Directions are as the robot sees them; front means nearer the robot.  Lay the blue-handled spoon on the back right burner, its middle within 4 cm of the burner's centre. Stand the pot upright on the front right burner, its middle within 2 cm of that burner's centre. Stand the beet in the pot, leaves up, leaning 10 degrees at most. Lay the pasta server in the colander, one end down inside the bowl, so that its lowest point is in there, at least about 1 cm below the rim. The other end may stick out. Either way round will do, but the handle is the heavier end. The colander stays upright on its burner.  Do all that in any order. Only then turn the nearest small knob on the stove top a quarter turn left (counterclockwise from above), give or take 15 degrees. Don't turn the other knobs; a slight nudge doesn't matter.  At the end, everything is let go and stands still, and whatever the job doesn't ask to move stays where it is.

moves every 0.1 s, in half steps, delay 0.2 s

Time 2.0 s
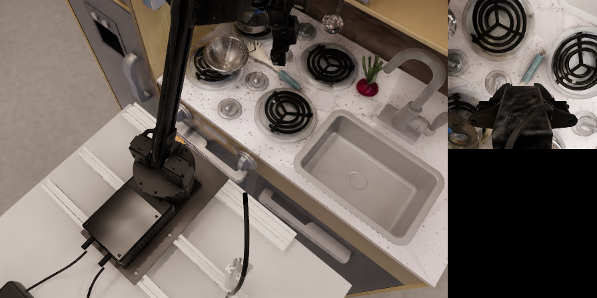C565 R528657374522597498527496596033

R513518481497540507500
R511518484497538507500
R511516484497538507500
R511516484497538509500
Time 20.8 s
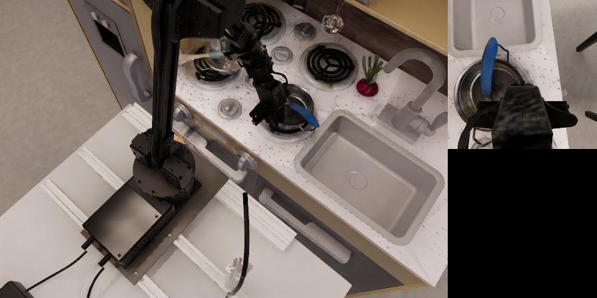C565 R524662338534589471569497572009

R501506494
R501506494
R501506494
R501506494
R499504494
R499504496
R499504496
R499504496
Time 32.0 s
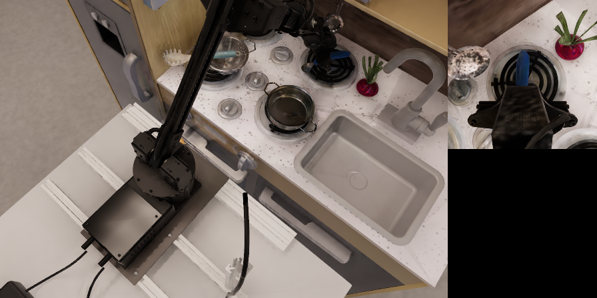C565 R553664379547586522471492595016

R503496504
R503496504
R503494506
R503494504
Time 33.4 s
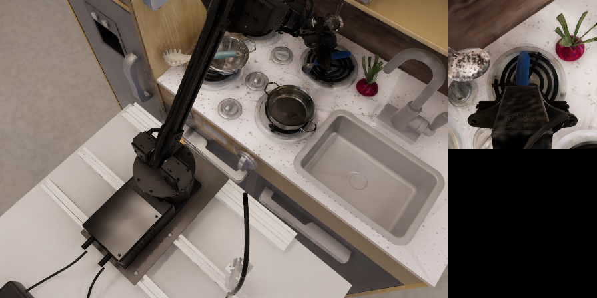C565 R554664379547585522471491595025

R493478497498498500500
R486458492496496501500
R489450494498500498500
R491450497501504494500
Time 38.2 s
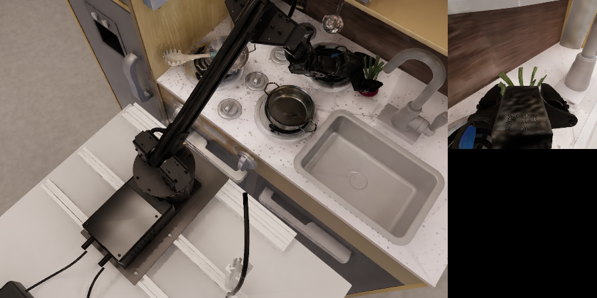C565 R579661367594532506494501600052

R500506500498500502461
R498506500498500502463
R498504500498498502464
R498504500498498502464
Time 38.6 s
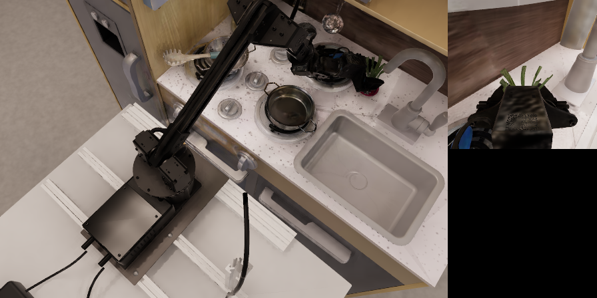C565 R580661366594532506493501600037

R498504502
R498504502
R499482508502500502490
R504458513504502501490
R505456515
R501460518
R498474513
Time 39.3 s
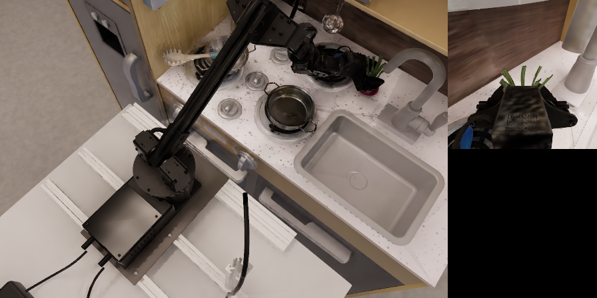C565 R580660367594534505494502600036

R497490507
R497498507
R497500507
R495500505
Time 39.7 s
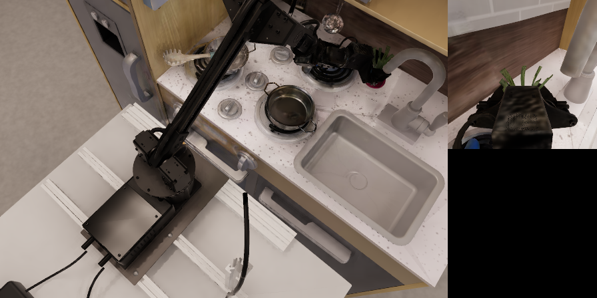C565 R581656367594533505495501600036

R495502505
R495500505
R495502505
R495500505
R495502505
R495500505
R495502505
R495500505
R481494506496500499490
R467488508491500497490
R445480502494502499490
R430476492498506500490
R433476488
R436474483502506502490
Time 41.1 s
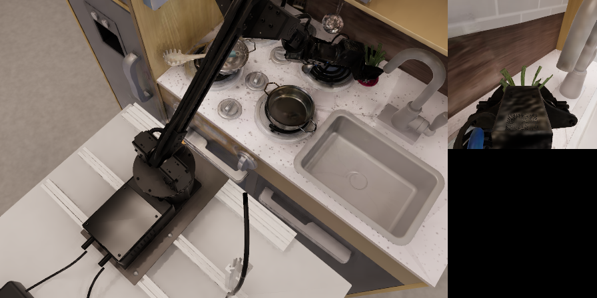C565 R575653367595532502497505600036

R432478474502510502490
R432478474504508501490
R432482474502506500490
R432482472502506500490
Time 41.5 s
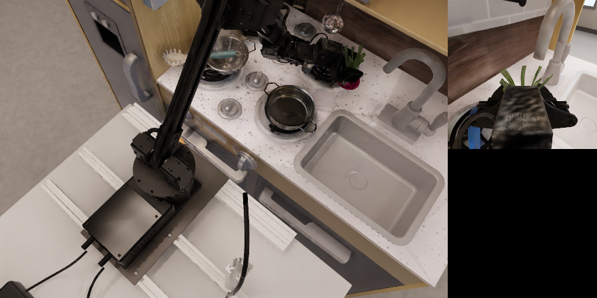C565 R563649361594533496502507600036

R432482472502504500490
R431486470502504498490
R431492470
R431498470500502500490
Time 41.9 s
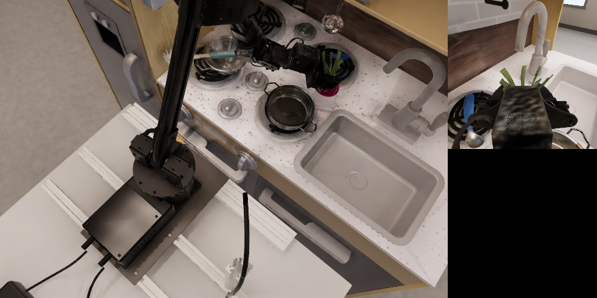C565 R551646354594532492507506600036

R438514471498502500490
R449528475496502501490
R457532477494502503490
R467522484
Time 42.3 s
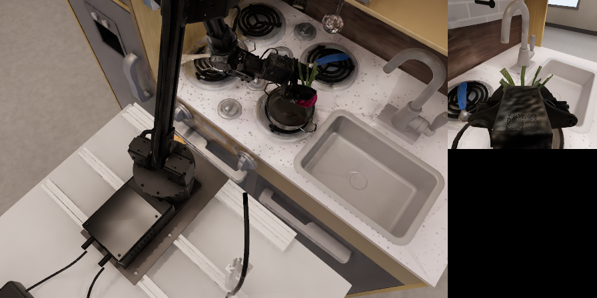C565 R539646348595530489510505599036

R483524495496498501490
R493526505498496500490
R497526507500496500490
R499520508
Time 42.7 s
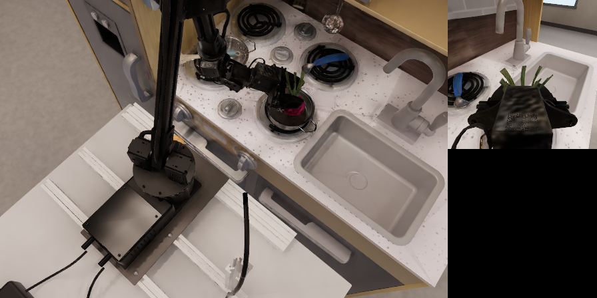C565 R535650345594531488511506599036

R499512508
R497512507
R497514505
R497516505
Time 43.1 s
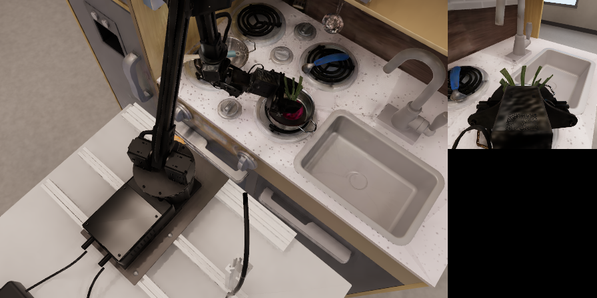C565 R535654346594531488510506599036

R496516503
R496510503
R497504505
R496504503
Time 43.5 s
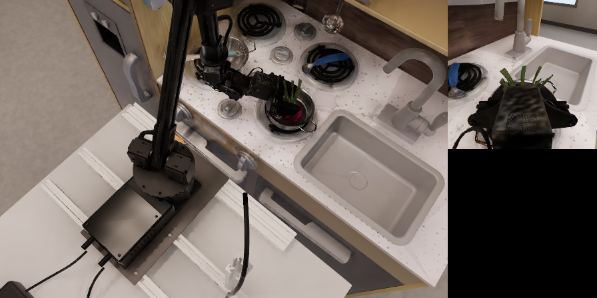C565 R535656346594531488510506599036

R496504503
R497502505
R496502503
R496502503
R497502505
R497502505
R496502503
R496502503
R496502503
R497502505
R496502503
R498502502500498500519
R498502502502498500519
R498502502500498500515
hold
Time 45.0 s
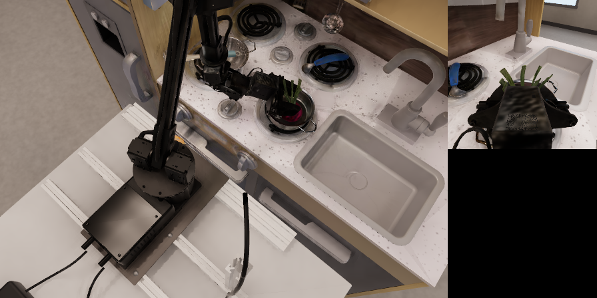C565 R535656346595530489510506599045

hold
hold
R485488497496502501500
R473474495494502501500
R461466499
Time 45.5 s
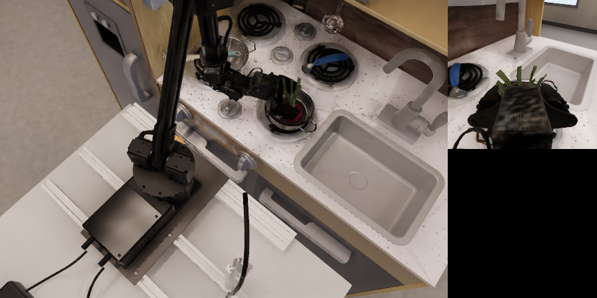C565 R534656346595530489509505599053

R454464504
R459480509496496511500
R466496512492490524500
R475502509489490530500
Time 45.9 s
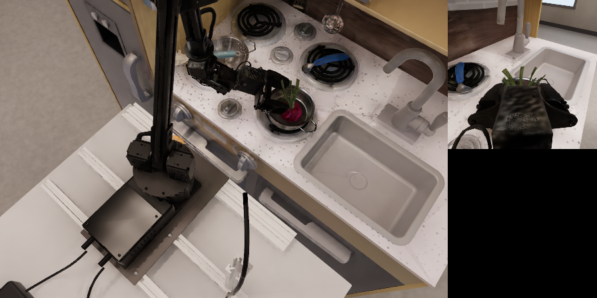C565 R528652347594531488510509599053

R477500506487490531500
R482498499487492531500
R487498496487492531500
R487498498487492531500
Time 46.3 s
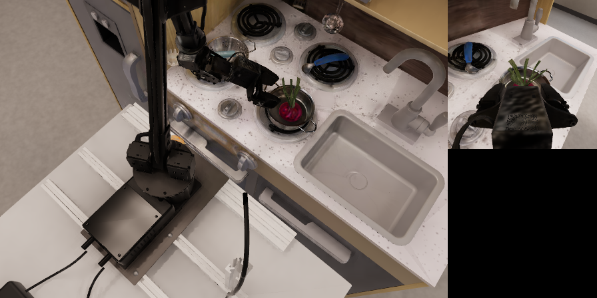C565 R523652349587548491499520598053

R484496501489490530500
R486496502491488530500
R487496504493488530500
R487498506495488529500
